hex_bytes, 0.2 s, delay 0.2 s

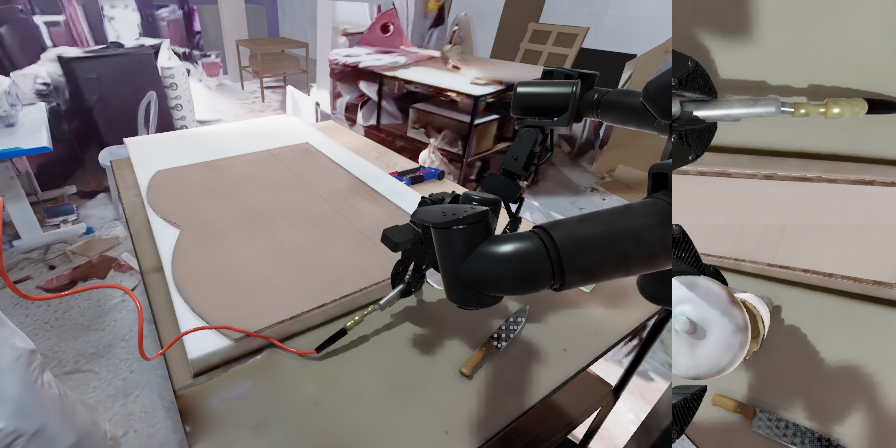R 323 510 745, -40 88 -25, 73 15 -67, 90. L 161 633 708, -24 97 2, -58 -15 80, 21. Camera 716, 0 53 85, 100 0 0

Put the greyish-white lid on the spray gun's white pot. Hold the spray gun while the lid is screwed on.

7F27FD8797F77FC802890800800800800800800FFF
